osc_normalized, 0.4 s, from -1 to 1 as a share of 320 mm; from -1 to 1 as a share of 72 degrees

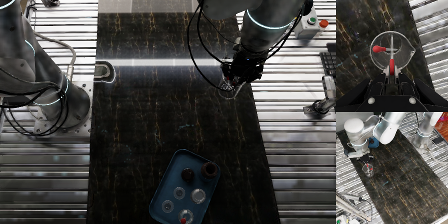R 583 43 127, 0 0 -100, 95 -32 0, 8. Camera 374 -344 837, -1 37 -93, 100 0 -1

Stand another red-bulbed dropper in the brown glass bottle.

[0.000, -0.033, 0.105, 0.005, -0.005, 0.001, 0.99]
